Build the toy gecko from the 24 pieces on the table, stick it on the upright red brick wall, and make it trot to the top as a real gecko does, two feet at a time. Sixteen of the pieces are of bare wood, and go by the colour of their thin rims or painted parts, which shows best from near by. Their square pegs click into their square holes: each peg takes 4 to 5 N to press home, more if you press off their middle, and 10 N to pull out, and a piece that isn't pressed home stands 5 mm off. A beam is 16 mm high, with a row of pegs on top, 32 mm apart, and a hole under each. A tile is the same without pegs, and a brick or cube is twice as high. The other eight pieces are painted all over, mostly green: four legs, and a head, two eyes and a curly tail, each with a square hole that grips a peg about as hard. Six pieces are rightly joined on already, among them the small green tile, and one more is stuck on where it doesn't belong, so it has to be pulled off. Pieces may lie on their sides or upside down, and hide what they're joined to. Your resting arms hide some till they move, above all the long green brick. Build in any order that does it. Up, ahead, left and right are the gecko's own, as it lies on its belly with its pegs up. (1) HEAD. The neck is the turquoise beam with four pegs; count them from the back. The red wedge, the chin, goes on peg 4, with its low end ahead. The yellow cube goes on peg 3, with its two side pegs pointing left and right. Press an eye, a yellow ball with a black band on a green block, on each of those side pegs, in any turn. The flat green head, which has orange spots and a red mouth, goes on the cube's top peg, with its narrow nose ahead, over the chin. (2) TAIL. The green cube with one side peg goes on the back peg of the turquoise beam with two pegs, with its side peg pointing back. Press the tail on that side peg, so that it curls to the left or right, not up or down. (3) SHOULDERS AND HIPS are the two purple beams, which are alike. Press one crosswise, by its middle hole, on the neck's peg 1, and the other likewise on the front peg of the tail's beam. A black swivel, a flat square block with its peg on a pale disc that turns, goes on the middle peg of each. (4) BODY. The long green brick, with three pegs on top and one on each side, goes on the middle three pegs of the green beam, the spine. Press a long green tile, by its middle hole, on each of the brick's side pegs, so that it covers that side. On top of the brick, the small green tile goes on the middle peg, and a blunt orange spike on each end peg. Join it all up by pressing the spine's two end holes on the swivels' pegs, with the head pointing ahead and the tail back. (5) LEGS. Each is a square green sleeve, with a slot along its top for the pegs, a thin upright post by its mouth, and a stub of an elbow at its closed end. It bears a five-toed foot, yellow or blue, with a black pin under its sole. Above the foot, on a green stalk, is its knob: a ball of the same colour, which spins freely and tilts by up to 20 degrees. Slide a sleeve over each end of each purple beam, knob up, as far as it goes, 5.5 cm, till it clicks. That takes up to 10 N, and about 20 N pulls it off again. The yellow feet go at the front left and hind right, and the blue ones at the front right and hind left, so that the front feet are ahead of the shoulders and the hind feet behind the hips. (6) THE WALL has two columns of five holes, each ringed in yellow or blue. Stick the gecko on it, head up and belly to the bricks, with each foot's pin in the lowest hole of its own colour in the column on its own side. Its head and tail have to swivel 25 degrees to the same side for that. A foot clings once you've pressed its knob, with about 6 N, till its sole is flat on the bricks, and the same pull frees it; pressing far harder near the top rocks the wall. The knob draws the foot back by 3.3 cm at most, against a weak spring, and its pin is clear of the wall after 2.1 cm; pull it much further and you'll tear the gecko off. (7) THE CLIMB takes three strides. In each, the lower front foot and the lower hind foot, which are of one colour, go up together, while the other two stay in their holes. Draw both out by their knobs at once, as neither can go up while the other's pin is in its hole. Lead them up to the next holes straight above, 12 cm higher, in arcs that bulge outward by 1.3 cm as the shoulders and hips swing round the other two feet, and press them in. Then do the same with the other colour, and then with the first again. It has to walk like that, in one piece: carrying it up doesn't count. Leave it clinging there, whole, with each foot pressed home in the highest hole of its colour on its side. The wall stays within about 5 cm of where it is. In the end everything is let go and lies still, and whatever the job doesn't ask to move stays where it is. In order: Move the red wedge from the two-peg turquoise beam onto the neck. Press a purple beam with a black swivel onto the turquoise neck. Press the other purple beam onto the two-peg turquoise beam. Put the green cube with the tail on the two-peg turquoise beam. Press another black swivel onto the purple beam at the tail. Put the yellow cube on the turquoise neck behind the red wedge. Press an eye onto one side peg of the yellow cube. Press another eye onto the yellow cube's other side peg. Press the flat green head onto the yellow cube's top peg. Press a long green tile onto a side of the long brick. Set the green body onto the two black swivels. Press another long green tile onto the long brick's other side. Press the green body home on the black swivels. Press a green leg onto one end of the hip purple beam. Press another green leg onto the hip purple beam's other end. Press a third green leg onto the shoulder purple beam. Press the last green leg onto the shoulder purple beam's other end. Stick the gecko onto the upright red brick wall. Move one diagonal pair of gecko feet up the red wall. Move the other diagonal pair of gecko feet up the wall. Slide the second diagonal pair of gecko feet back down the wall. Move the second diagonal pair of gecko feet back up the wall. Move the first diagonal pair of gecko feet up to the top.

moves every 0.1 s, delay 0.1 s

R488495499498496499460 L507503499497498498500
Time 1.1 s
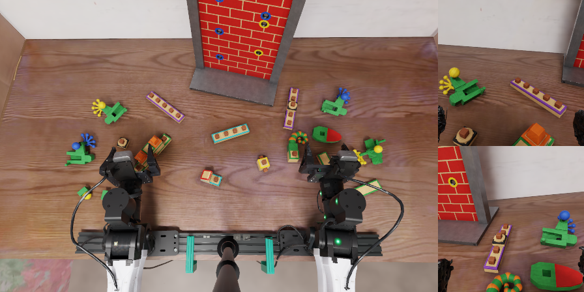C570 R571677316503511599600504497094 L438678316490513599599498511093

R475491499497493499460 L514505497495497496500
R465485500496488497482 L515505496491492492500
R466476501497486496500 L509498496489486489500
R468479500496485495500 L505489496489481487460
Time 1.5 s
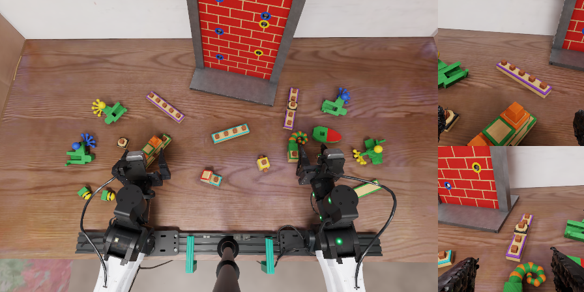C570 R561678316489518598599503510054 L446684315494526596600497507093

R464484499496482495500 L504483497491478485460
R459487497497480495500 L506483498492477483482
R457489495497478495500 L509483499493477481500
R457492493497477495500 L513483501494478479500
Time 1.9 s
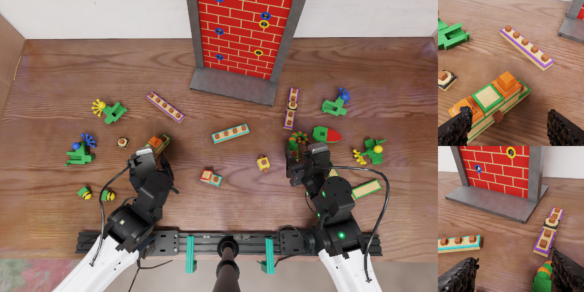C570 R548679315470529591595500531055 L451688311482551584597494524054

R457493491498477495500 L517483502494479478500
R456496489498476495500 L521485503493480477500
R456496488499475496500 L524487503492482477500
R458497487499475497500 L527490502491483476500
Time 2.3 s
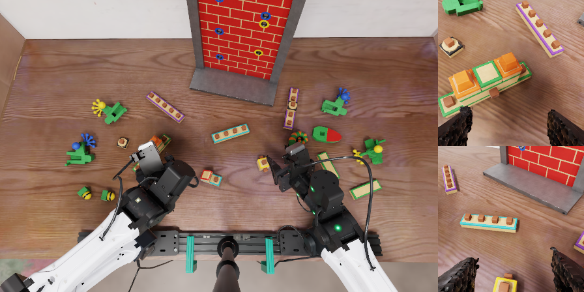C570 R536684311452539579585498552054 L455687310474565571589487544054

R457499484499475497500 L530494501490485477500
R458502482499475497500 L531495500489486477500
R459504482500475497500 L531497499487486478500
R471499488501482499500 L525495501492490482500
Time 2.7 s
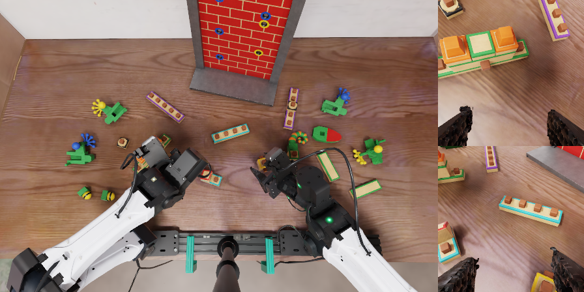C570 R525689307438545564572499570054 L461688309476578557580483557054

R474505486500482498500 L524496501492490483500
R472510483500480498500 L522497500489490484500
R476510484500483498500 L520496502492491487500
R478519482499482498500 L521497501491491486500
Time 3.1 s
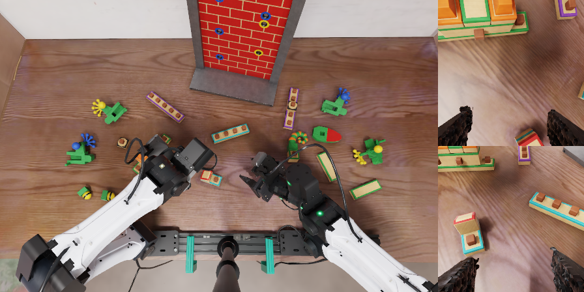C570 R516694302429550549557499582054 L468689307482588544571480568054

R479526480498481498500 L520497500489491486500
R482525480497482497500 L519496502491492487500
R483530481496484496500 L522498501489491486500
R481527487499486499500 L523499500487490484500
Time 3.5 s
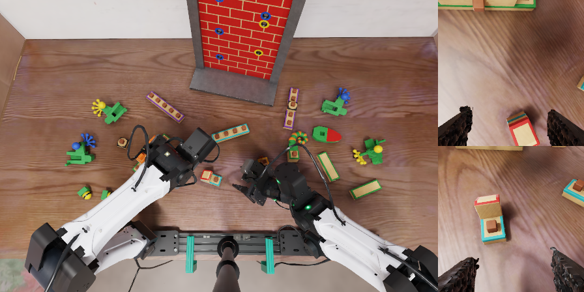C570 R512701299424553538545500589054 L471691306487594533563483575054

R478527493499490499500 L525501500485488483500
R478526495498493498500 L526502499484488482500
R485515497499496499500 L526503498483488482500
R492506500 L526504498482488481500
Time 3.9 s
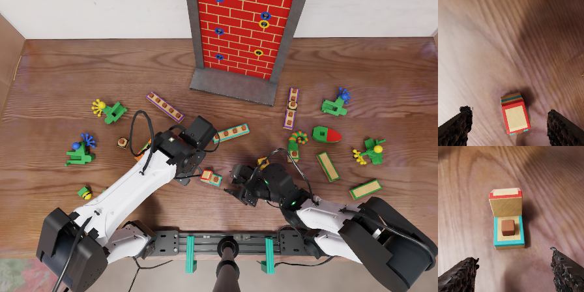C570 R505711296421554529535501594054 L477694305498599513550489586054

R494497503 L525505498482488481500
R495496503 L524505499483488481500
R495496503 L520501500488491485500
R495496503 L517500501494495489500
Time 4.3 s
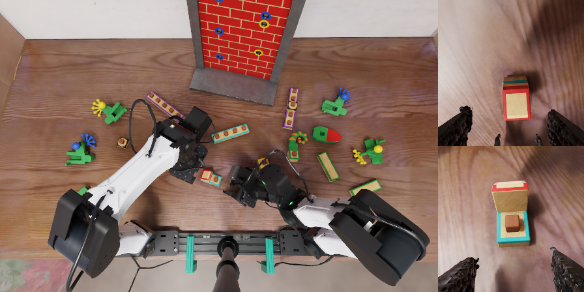C570 R505711296421554529535501594054 L480698304510599497539499592054

R495496503 L514500503497497493500
R495496503 L511503504499498495500
R495496503 L509506503499498496500
R495495503 L507507502498498497500
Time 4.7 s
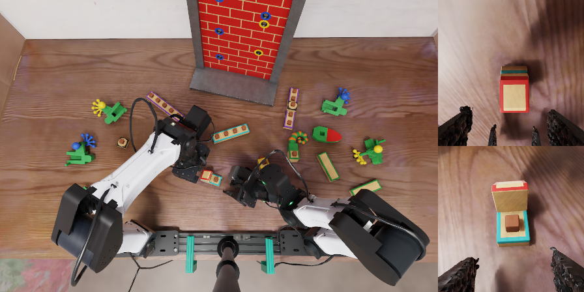C570 R504711297421554529535501594054 L483699304516599494537499593054

R496496503 L505510498497499498500
R496495504 L504510498497499498500
R496495503 L504506498498499498500
R496495503 L503503499
